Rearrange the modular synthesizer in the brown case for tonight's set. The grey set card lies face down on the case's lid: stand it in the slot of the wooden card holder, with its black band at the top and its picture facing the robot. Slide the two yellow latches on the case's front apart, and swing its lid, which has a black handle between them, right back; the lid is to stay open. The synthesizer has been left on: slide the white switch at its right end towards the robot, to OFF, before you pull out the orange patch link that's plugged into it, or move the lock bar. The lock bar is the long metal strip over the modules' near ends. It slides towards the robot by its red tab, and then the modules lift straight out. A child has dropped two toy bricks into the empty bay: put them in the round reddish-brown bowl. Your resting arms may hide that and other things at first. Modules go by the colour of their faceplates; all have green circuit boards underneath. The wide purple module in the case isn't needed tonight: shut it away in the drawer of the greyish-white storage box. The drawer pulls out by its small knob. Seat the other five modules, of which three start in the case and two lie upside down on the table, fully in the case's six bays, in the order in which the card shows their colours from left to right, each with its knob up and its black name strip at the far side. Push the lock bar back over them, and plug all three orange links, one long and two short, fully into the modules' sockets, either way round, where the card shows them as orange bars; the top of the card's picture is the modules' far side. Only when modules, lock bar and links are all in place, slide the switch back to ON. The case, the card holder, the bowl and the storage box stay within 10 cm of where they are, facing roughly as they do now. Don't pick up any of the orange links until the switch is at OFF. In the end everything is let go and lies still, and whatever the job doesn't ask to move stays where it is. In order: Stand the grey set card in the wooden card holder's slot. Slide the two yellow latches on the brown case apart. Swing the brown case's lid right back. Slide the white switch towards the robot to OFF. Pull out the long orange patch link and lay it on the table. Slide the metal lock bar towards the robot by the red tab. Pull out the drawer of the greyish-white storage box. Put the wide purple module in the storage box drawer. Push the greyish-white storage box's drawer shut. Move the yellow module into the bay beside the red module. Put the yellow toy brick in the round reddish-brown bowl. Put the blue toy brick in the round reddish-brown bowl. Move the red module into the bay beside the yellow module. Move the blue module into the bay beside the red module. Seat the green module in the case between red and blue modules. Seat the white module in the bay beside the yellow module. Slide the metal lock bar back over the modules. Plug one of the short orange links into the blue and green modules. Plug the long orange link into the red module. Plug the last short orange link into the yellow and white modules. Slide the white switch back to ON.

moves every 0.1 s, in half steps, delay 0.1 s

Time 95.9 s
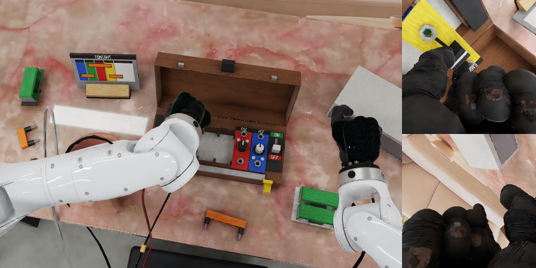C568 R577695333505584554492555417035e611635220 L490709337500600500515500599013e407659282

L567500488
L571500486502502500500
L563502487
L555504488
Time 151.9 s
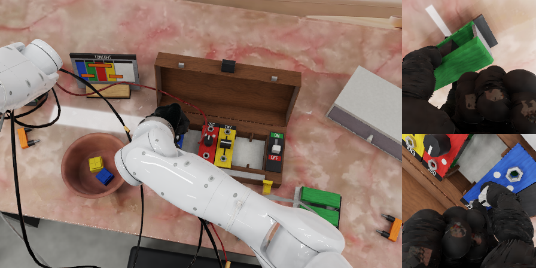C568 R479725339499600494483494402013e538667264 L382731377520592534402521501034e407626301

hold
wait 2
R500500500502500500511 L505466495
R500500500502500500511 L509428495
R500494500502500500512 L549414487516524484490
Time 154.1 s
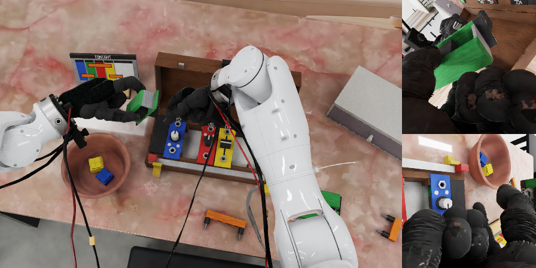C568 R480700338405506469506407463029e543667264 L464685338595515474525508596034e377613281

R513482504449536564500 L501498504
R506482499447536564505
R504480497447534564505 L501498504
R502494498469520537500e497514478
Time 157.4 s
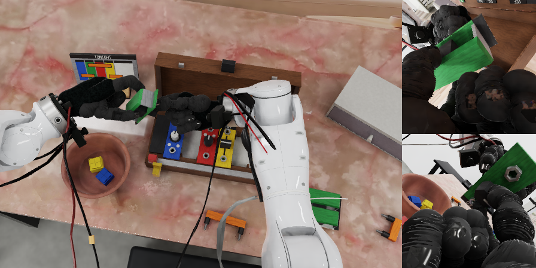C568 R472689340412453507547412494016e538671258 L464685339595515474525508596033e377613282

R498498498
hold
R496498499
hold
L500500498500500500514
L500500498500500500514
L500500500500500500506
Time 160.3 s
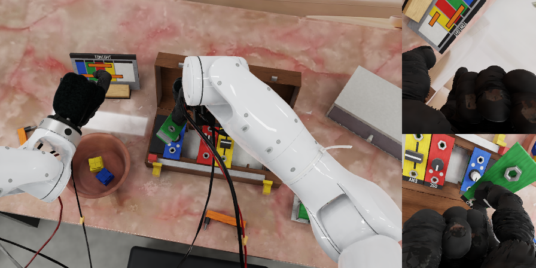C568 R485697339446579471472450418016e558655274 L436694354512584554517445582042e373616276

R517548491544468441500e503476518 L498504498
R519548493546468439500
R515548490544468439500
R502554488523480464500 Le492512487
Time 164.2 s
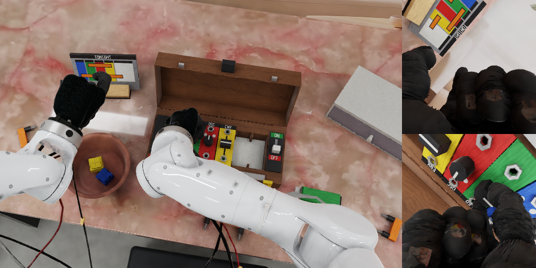C568 R489725338499600501484501401015e551665266 L436695354511584554517445582042e372619273

R500500500500500500511
R500496500500500500511
R500490500500500500509
R500474500
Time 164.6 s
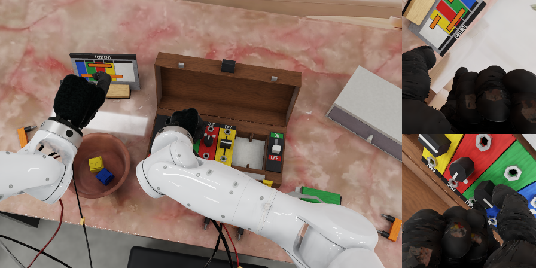C568 R489725338499600501484501401026e552665266 L436695354511584554517445582042e372619273

R500460502
R503452504
R505450503
R529462492506500501509e537502489
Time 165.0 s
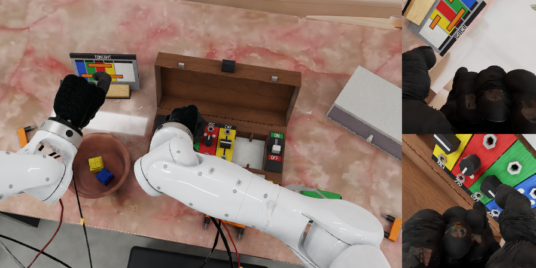C568 R490717337499600500484500401027e556663266 L436695354511584554517445582042e372619273

R553474478510500502509e560510469
R567492464508500501500
R543496475
R541496476504500501508
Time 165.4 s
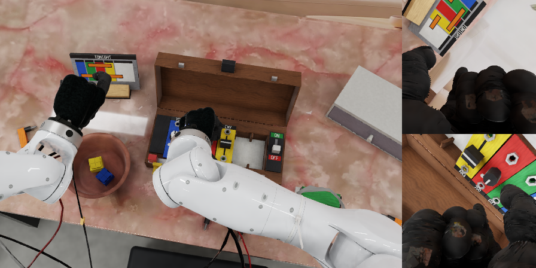C568 R499713333498600507484506402035e565664262 L436695354511584554517445582042e372619273

R552492470507500503508
R567494464508502501500e564508442
R547496473e539510452
R544500469504500501509
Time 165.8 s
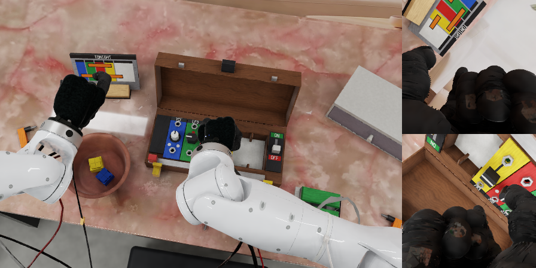C568 R510712327497599512483511402041e576664254 L436695354511584554517445582042e372619273

R554492470508500503509
R569492463508502501500
R547494475
R547498475504500499509e534498444
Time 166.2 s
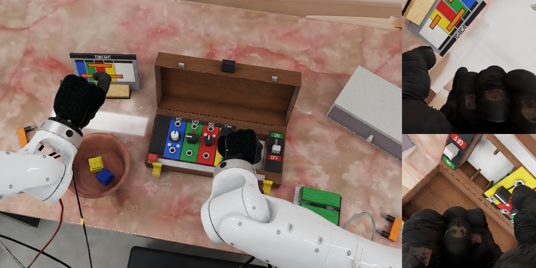C568 R519710322496598517482516403050e585663246 L436695354511584554517445582042e372619273

R554496470508500503509e544492429
R569504459507502503500
R546504471
R549504475506500499509
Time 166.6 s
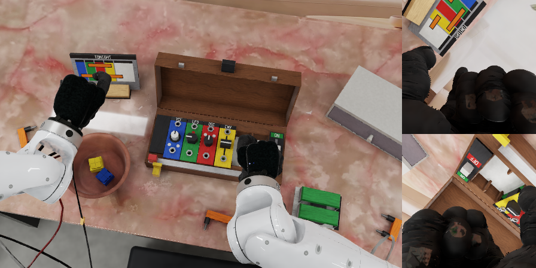C568 R531710316495597522482521404058e594659233 L436695354511584554517445582042e372619273

R556502471508500501509e535474434
R571510461506502499500e539466423
R546508469
R548512469504502499508
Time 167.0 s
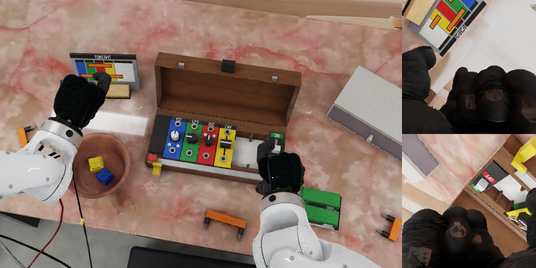C568 R541711311495596527482526405066e601653222 L436695354511584554517445582042e372619273

R556510469508500501508
R569518461506502499500e528454441
R549510473e513474452
R548514471504502499509
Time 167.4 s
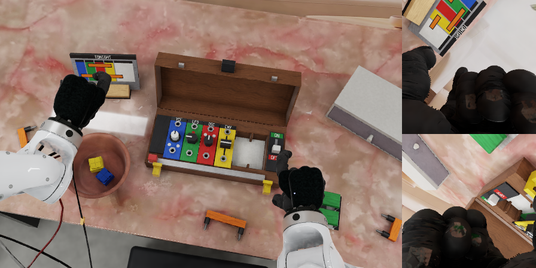C568 R551712305494594533481531407073e606645214 L436695354511584554517445582042e372619273

R556514467508500501509
R567518462506500499500
R550512472504500497500
R541510478504500497508e504478473
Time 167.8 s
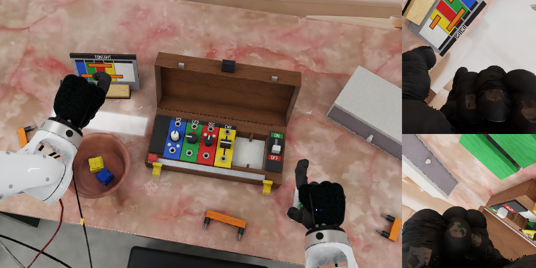C568 R561714300493592538481536409082e609638209 L436695354511584554517445582042e372619273

R536508481504500501508e502482471
R535512477
R530510481502500498500
R522506487
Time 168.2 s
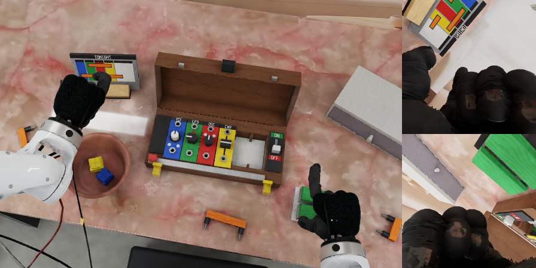C568 R567715297492591541481539410089e610634205 L436695354511584554517445582042e372619273

R519506489502502500500
R515502494
R515502494
R515502494502500500500e497496482
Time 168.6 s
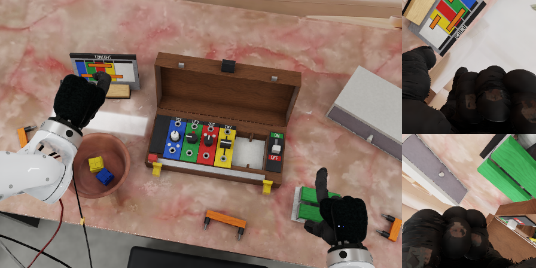C568 R570716295492590542480540410089e610632204 L436695354511584554517445582042e372619273

R515504492e495500479
R509506491
R503504495
hold
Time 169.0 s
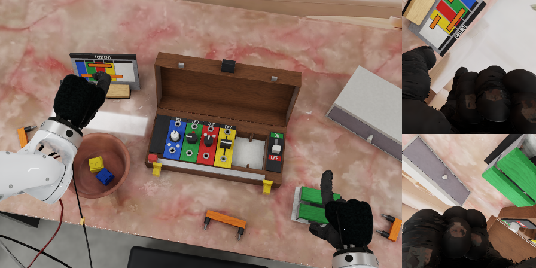C568 R573717294492590543480540411089e610632202 L436695354511584554517445582042e372619273

hold
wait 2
R498524500
R498544500
R500546498
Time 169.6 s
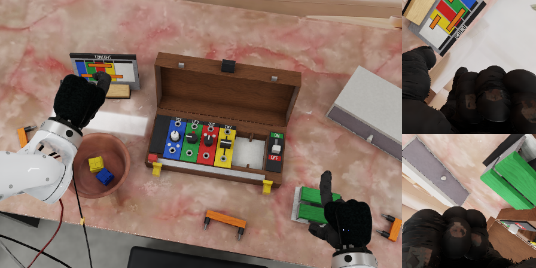C568 R573719294492590542480540411089e609634201 L436695354511584554517445582042e372619273

R500526500
R498520502e480528477
R498522502e476530475
R504526497
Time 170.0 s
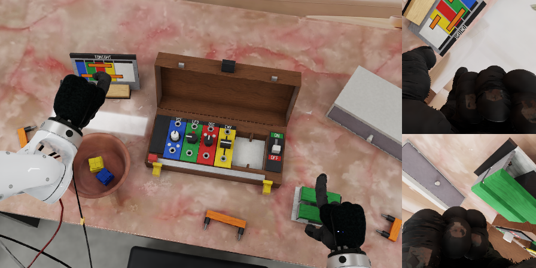C568 R572726294492590543480541411089e605640198 L436695354511584554517445582042e372619273

R500520498
R498514502
R498514502
R498510502e484516484
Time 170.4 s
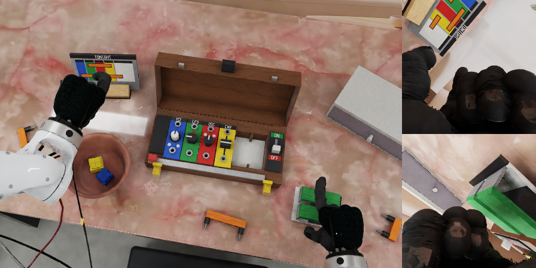C568 R573730294492590542480540411089e602644196 L436695354511584554517445582042e372619273

R498510500502500502489e483516480
R502512498502502502489
R500510498500500500480
R498502500500500500485
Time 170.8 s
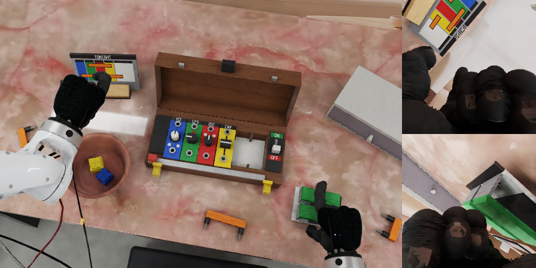C568 R573732294492590543480541411074e600646194 L436695354511584554517445582042e372619273

R498500500500500500492
R498500500500500500492
R498500500500500500492
R498500500
R500500500
R500500500
hold
R497464505 L540502486474492474500
R493426507 L583504472448484447500
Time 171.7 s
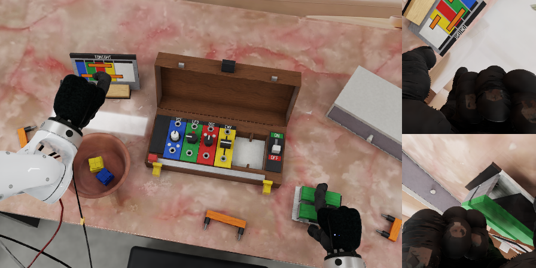C568 R572730293492590542479540411074e601644194 L437697352515588546509452587042e372620274

R465416538509486533490 L610492467442484438500
R436428562514474569490 L611492469442484438500
R434432576517474576490 L609494470445484439500
R435438580517474576490e475552506 L607496472445484439500e516536512
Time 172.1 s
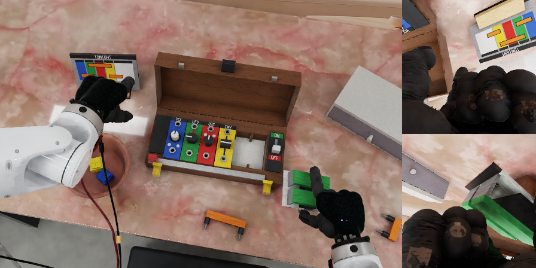C568 R562717301457579544476537410074e604641196 L456697346547587514486492599042e374622275

R434438587520476578490e459582520 L603498473445482439500e518544512
R435438593520478580490 L599502471443480440500
R431440593520476580490 L599502471443482440500
R427442594518476580490 L599504473443482440500
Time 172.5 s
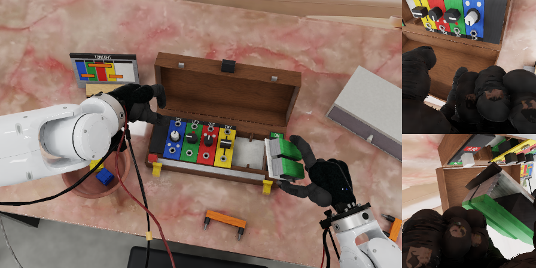C568 R546706316413535536474532409074e597654201 L477698338581558490480543588042e378629278

R458464561511488547490 L597506474441480440500
R490486528506500511490 L597510470441480440500
R505496505 L597512470441482442500
L598514465439482442500
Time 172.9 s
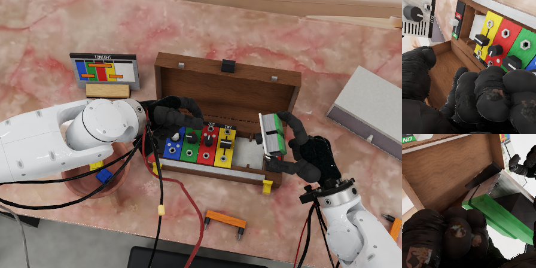C568 R538700326405507531473530409074e589665211 L501698331599504489503585553042e386642280

L598512465439482440500e556590482
L598514463439482440500e564596470
L556514480464488465500
L517510491491496491500
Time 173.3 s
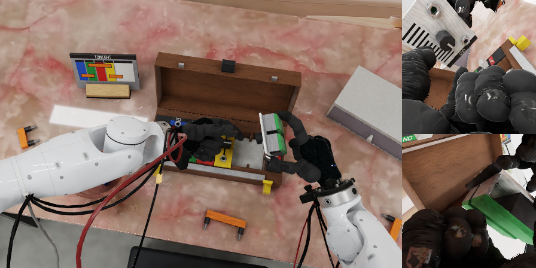C568 R538700326405507531473530409074e589665211 L518700325594466505532592521042e395655278

L499500504
hold
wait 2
L519494503
L531490506502502500500
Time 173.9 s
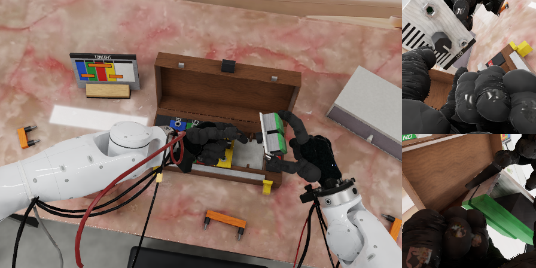C568 R539700326405507531472530409074e589665211 L519700326594466506532592521042e397658277

L529486504
L523490505
L521492503
L521492503
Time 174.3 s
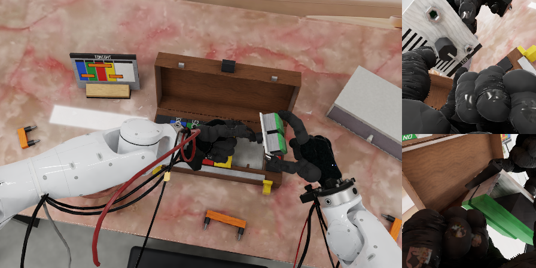C568 R539700326405507531472530409074e589665211 L524698326594466505533592521042e400658279

L517494504
L515494504
L512494502
L512494502500500502487
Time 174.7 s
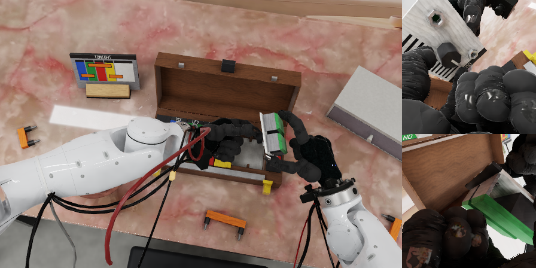C568 R539700326405507531472530409074e589665211 L527697326594466505533592521042e402659280

L512494502500500502487
L508494503500500500480
L504496501500500498485
L500498502500500500494
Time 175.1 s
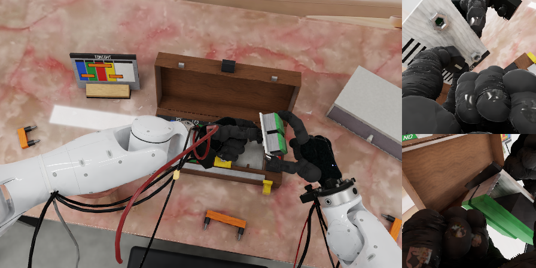C568 R539700326405507531472530409074e589665211 L529696326594466505532592521021e404659281

L500498502500500500494
L500500502500500500494
L500500502502500500504
hold
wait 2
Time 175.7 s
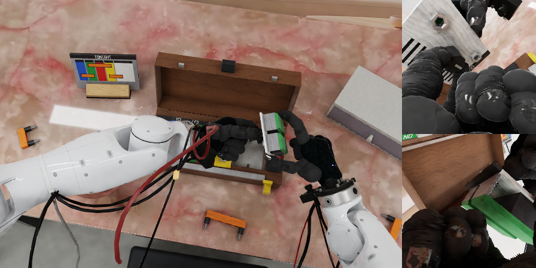C568 R539699326405507531472530409074e589665211 L529696326594466505532592521021e404659281

R498502500500500500514
R498502500500500500514
R500500500500500500507
hold
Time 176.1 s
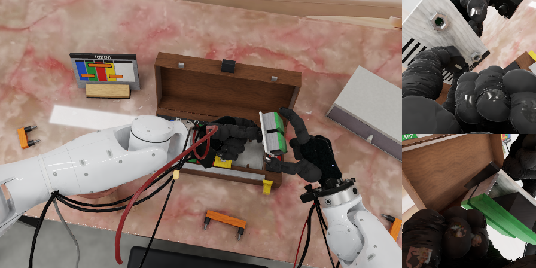C568 R539699326405507531472530409082e589665211 L529697327594466505532592522021e404659281

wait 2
R502500500500500500509
R506500497500500500509
R525500492
R544500485
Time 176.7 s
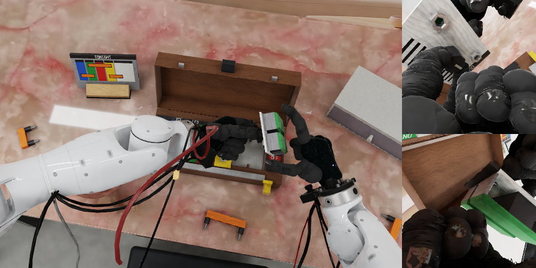C568 R539699326405507531473531409090e590664210 L529696327594466505532592522021e404659281

R573500477
R591500470
R601518459481508468500 L500506502522516525500
R601534447465516439500 L499514504544534550500
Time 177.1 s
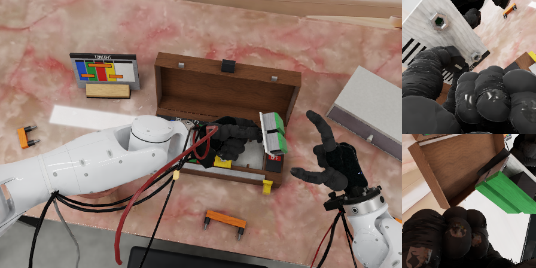C568 R557701320407515534471528408091e598653207 L529699326596474498526593525021e405656284

R593534434461514429492 L500504514555540557500
R585536429459512429492 L504504512555540557500
R582540427457514429493 L505504507553540557500
R576542428457512429500 L503506506553542557500
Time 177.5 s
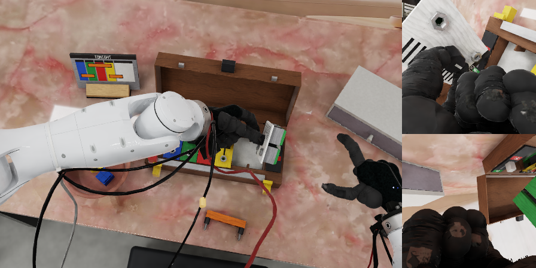C568 R576706310430561536468518407083e611627205 L528701328595516472502584554021e410646294

R570546427455508430495 L503506506553542557500
R572548427453508430500e493406602 L503510508553540559500
R579542432458512431495 L503512508555540559500
R578538438460514433500 L501512508555542559500
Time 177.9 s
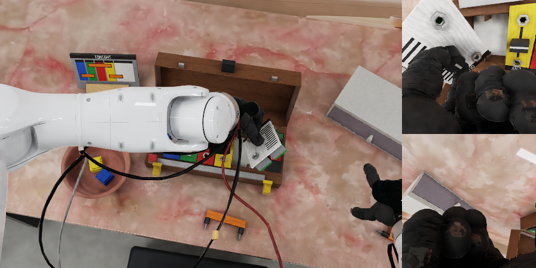C568 R595715297475595516463506407075e614601227 L528704329566565463492555583021e424631304

R576538442460514433495 L499514506553540559500
R574542443460514435500 L499514510555540561500
R535532464474506463500e507560495 L499514508555540561500
R504516485492502489500e516546457 L499514508555540561500
